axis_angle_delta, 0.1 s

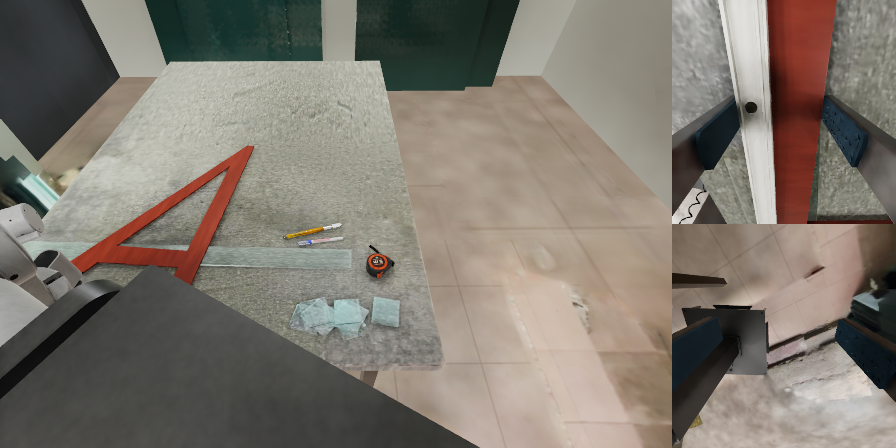R 416 -415 257, 3 3 -100, 1 -100 -3, 94. L 54 748 18, 0 0 -100, 92 38 0, 61. Base. Head 29 48. Camera 51 28 764, 58 31 -75, 47 -88 0

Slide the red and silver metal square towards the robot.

right position: 0.0 0.0 0.0; rotation: -0.71 0.67 0.23 0.1
left position: 0.0 0.0 -0.1; rotation: -0.64 -0.11 0.76 0.5; gripper: 2.0
head: -0.1 0.0
